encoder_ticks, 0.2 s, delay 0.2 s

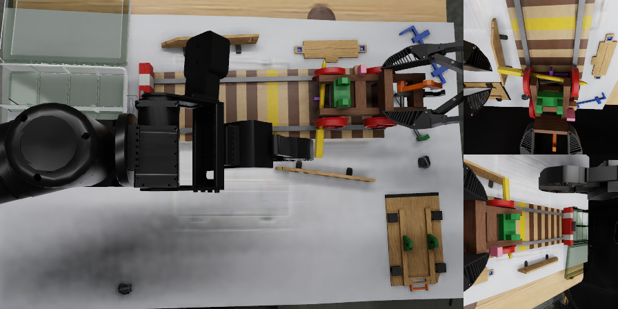R joints -52 -75 67 -88 -43 -8 70, 421 -279 147, 0 80 -61, 100 0 0, 60. L joints -63 34 -83 -111 151 14 39, 336 -149 141, 0 -78 -62, 0 -62 78, 21. Camera 295 -1 699, 7 -10 -99, -1 -100 9
1456,1199,2810,1047,1561,1959,2840,60,1329,2431,1101,780,3770,2208,2488,21

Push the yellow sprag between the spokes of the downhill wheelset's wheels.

1456,1201,2811,1030,1564,1973,2828,20,1325,2445,1105,768,3777,2212,2493,22
